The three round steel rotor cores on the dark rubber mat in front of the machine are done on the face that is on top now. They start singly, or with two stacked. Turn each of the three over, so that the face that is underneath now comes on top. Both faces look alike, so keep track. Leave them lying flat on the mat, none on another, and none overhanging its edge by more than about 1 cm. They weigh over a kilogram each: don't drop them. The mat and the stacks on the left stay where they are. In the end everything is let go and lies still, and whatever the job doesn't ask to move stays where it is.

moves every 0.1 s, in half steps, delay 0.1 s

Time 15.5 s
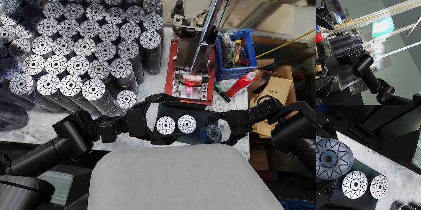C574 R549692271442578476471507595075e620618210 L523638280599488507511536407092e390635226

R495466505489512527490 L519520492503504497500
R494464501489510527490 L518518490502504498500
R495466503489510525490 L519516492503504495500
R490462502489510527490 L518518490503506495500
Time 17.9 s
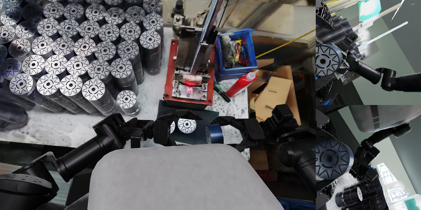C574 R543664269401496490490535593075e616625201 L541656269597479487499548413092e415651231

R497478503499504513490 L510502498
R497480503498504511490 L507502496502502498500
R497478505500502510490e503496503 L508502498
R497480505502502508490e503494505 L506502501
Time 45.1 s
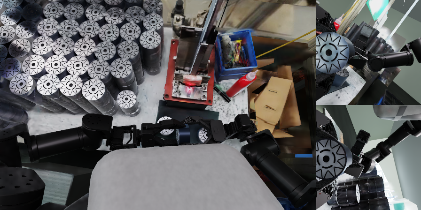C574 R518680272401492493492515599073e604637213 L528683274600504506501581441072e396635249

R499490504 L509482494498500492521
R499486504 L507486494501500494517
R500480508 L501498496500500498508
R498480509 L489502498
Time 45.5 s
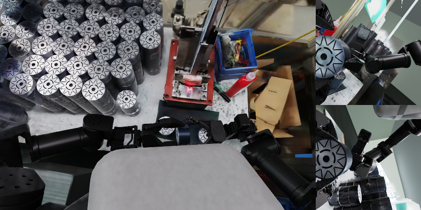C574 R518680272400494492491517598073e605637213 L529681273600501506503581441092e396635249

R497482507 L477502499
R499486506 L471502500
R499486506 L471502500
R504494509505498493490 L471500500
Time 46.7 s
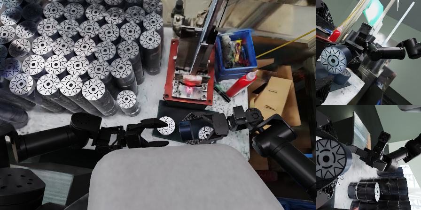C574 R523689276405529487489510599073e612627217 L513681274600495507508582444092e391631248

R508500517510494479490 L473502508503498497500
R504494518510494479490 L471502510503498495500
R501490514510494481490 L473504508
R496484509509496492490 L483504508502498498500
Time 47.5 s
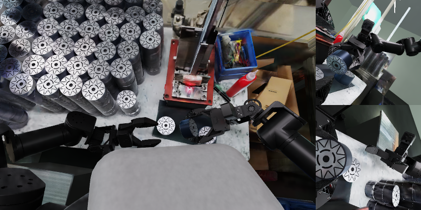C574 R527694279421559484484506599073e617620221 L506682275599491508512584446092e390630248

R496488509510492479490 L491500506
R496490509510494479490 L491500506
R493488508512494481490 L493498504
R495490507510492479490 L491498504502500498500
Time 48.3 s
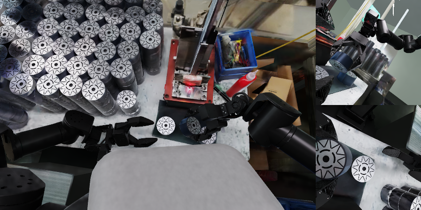C574 R529696280447584486479502598073e617616227 L502682276599489508514584448092e390629249

R491492506510492479490 L491500506502500498500
R491492506508492482490 L491500504
R491490504506494491490 L495500505
R493492506506494491490 L497498505
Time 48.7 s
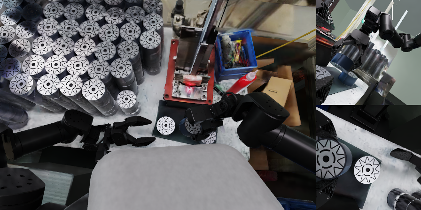C574 R529697281459590488475501597073e615616231 L501683277599488508514584448092e390629249

R497496507507494484490 L495498505502498498500
R491492506508496488490 L495498505
R491492504508494488490 L495500503
R497496505506494482490 L493500504502500498500
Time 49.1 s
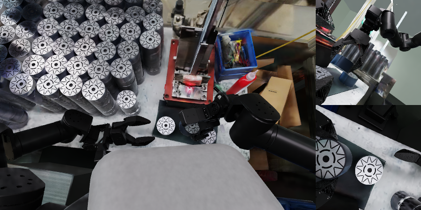C574 R530698281470595491473501596073e612617235 L500682277599487509515585449092e390629249

R493494506505494487490e480508523 L495500503
R491494506508494488490e480508523 L495500507
R495498507507496484490 L495496505
R493496504505494487490 L495498505
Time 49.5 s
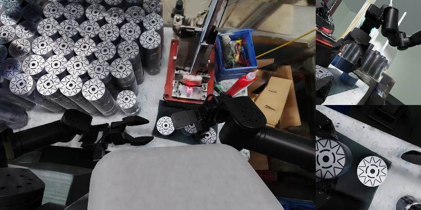C574 R531699281483598493471502596073e608618241 L498683277599487508516585449092e390630249

R493496506507494486490 L495498505502498498500
R497498507508496482490 L493500506
R495496505506494489490 L495500505
R493494506503496497490 L497500503
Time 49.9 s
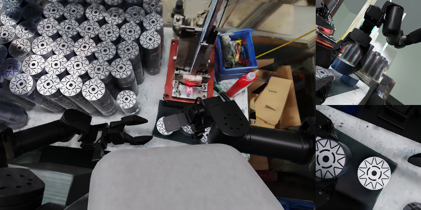C574 R530700281493600496468502595073e604618246 L497683278599486509517585450092e390630249

R498492509
R495492507
R495492507
R495492507
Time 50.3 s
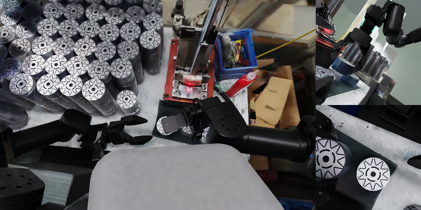C574 R531700281494600496468502595073e604617247 L497683278599486509517585450092e390630249

R495492507
R495492507
R495494505
R497496505
R499496504
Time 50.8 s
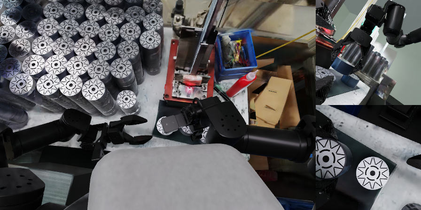C574 R530700282494600497468501595073e603617247 L497683278599486509517585450092e390630249

R498498502
R498498502
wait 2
R498502500
R496508499
R497518497
R501528496
R503532495
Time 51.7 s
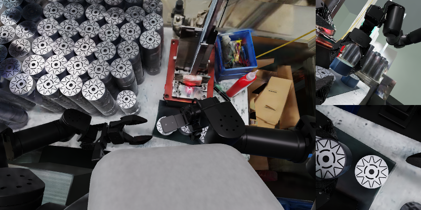C574 R530702283493600498468500595073e603618247 L497683278599486509517585450092e390630249

R501530496
R501530494
R501532494
R501526494
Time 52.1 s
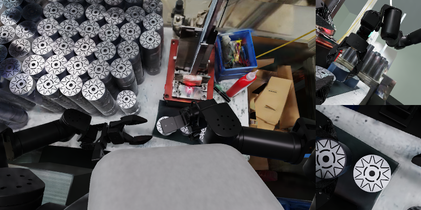C574 R530707283493600498468500595073e602620246 L497683278599486509517585450092e390630249

R501520496
R501514496
R501512496
R501510496500498498519
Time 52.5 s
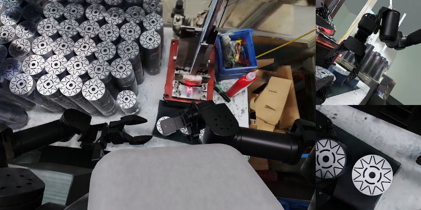C574 R530710283494600498468500595074e601621246 L497683278599486509517585450092e390630249

R501508496500498498519
R501506496498500500516
R504510491496500501508
R506498491
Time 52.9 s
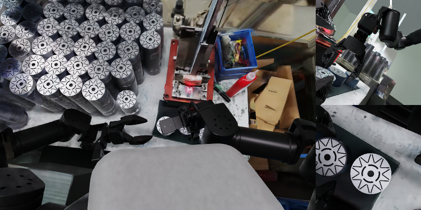C574 R528709283493600498467499594092e601621246 L497683278599486509517585450092e390630249

R510488490
R509482492
R509482494
R509482494
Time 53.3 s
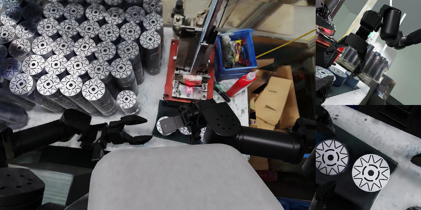C574 R529705283493600498467500594092e602620246 L497683278599486509517585450092e390630249

R509482494
R509482494
R509482492
R509492494
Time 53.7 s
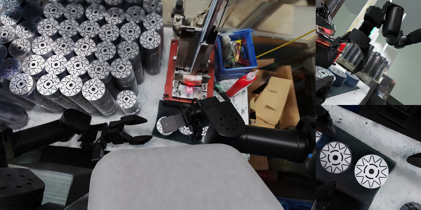C574 R529700283493600498467499594092e603618247 L497683278599486509517585450092e390630249

R507502494
R507508492
R507508492
R506508491
R506508491
R507506492
R507506492
R507506492
R505506493
R505506493
R503506493
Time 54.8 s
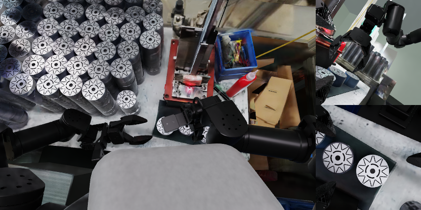C574 R530700283493600497467500594092e604618247 L497683278599486509517585450092e390630249

R503506493
R503506493
R503506495
R503506495
R503504495
R501504496
R501504496
R501504496
R501504496
R501504496
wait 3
R468500505500492502500e481518506
R404502512497472507500e439554513
R362500513496460511500e404580512
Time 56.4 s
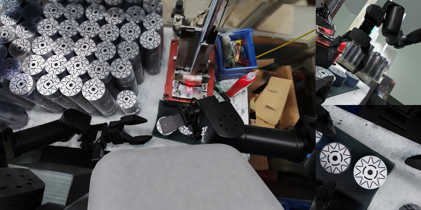C574 R522700283492600495457501590092e599622248 L497683278599486509517585450092e390630249

R391500509497472507500e418568501
R451500502498490502500e459532499
R488500502
hold
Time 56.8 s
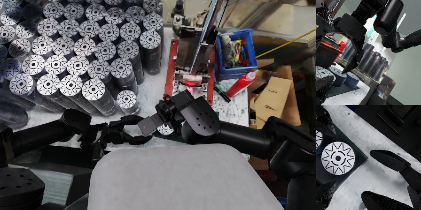C574 R509701284490599493446501584092e588631249 L497683278599486509517585450092e390630249

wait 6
R498508498
R495518495
R495526495
R496530493
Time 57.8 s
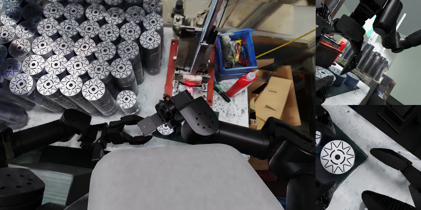C574 R508703284490599493447500584092e588631248 L497683278599486509517585450092e390630249

R497528495e498498502
R497528495e499498504
R500524498
R500522498
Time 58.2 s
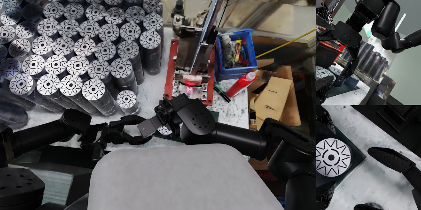C574 R508709284490599494447500585092e587632248 L497683278599486509517585450092e390630249

R497514497498500500466
R499508496498500500466
R500504498500500500471
R498502502502500502483
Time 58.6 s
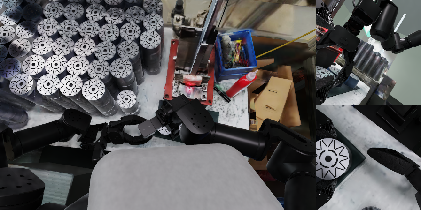C574 R508711283490599492447501584075e586632248 L497683278599486509517585450092e390630249

R497500503502500502483
R497500503502500500483
R498490502
R497480503
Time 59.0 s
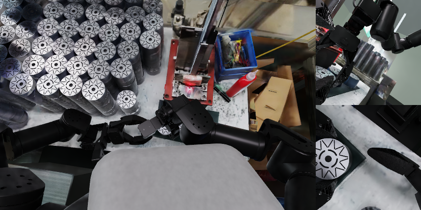C574 R508710282491599492447502585075e588632247 L497683278599486509517585450092e390630249

R496470501497502515490
R493464506494504528490
R498466509491508533490
R493466508491508537490
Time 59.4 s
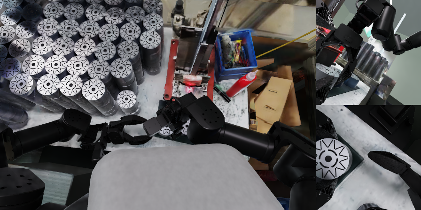C574 R507705281472595486449498586075e594632242 L497683278599486509517585450092e390630249

R495466505491510537490
R497466507489510535490
R495468505489508535490
R495468507491508535490
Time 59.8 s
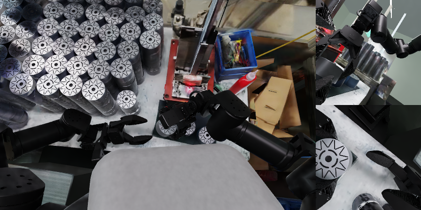C574 R506701281451585481455494589075e600632235 L497683278599486509517585450092e390630249

R497468503491508535490
R497468503489508535490
R494468501489508535490
R494468501489508537490
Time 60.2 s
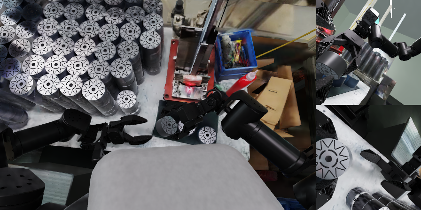C574 R505695280428566477462491592075e603633228 L497683278599486509517585450092e390630249

R494466499489508537490
R494468501489508535490
R495476503494506522490
R492476502496506521490
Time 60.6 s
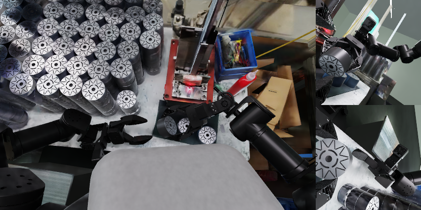C574 R505692279417551477468492594075e602635224 L497683278599486509517585450092e390630249

R488466501494504530490
R490472502493504524490
R490476502494504522490 L506498499
R490468502497504525490 L511496496
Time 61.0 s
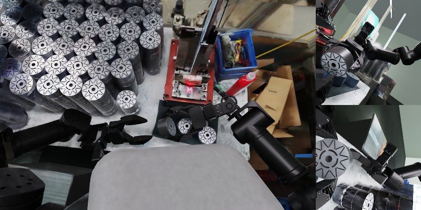C574 R504689278410536477472492596075e601638222 L497683278599486509517585450092e390630249

R490470502497506523490 L515494495
R493476504498504519490 L513496495
R490476502497502517490 L512496498
R491474504497504517490 L512496498
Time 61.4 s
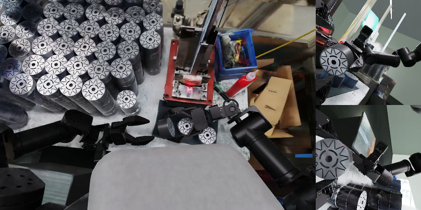C574 R504687277406525478476493597075e598640221 L500682278599486509517585450092e390630249

R493474504497504517490 L510496498
R493476504499502515490 L509498496
R493476504499502515490 L510498498
R493474506499502515490 L510498498
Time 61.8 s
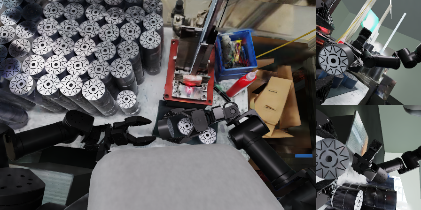C574 R503685276404516479478494597075e596642220 L501682277599486509517585450092e391630249

R493480508501502512490 L506498499
R493478506501502512490 L506498499
R493476506501504512490 L508498498
R493476506501504514490 L510498498
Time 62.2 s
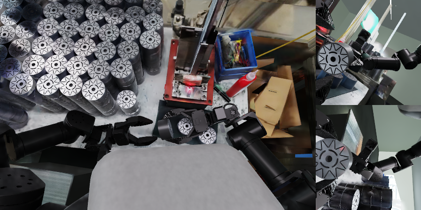C574 R503684276403510480479495598075e594643219 L502681277599486509517585450092e391631249

R493476506499502515490 L510498500
R493478504499502515490 L510498500
R495478505501504514490 L510496500
R495478505499504513490 L510496500
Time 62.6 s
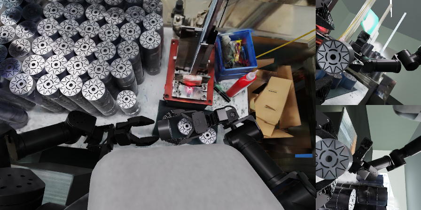C574 R502683276402503481481495598075e592645219 L504681277599486509517585450092e391631249

R495480505500502510490 L506498499
R495482507502502508490 L504498499
R498482509503502505490
R498482509
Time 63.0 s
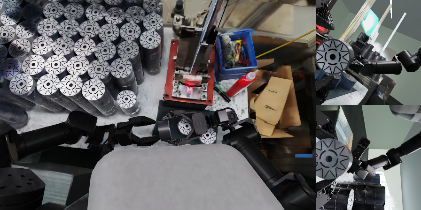C574 R502682275402500482482496598075e591645218 L505681277599486509517585450092e391631249

R498482509
R497482507
R497482507
R497488505
R497490505
